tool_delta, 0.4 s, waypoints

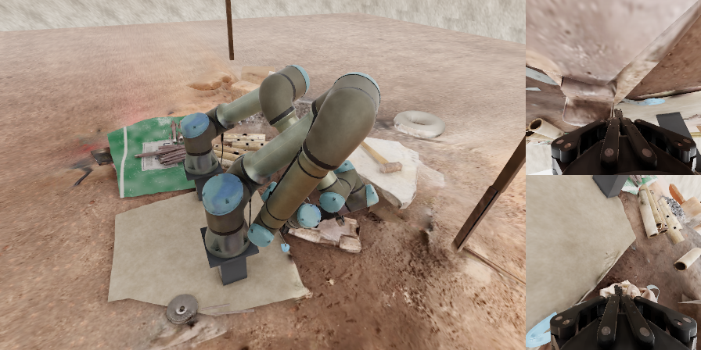R 100 850 807, -14 74 66, 46 -54 71, 0. L 157 851 800, -78 61 13, -18 -2 -98, 0. Camera 732, 0 60 80, 100 0 0

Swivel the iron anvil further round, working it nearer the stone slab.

R498494497500500500500 L502508499500500500499
